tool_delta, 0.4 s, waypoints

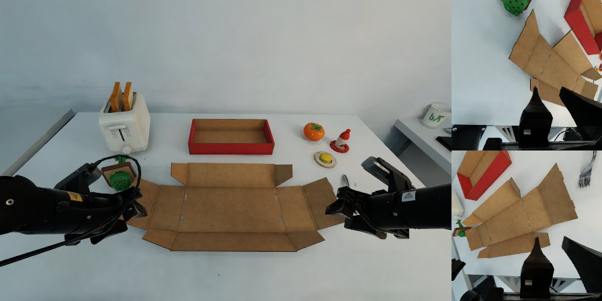R 257 377 205, -29 88 37, 84 42 -34, 44. L -188 376 195, 27 88 39, 80 -43 41, 44. Camera 512, 1 68 73, 100 -2 0

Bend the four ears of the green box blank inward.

R483509492505490506501 L480488492496490495501
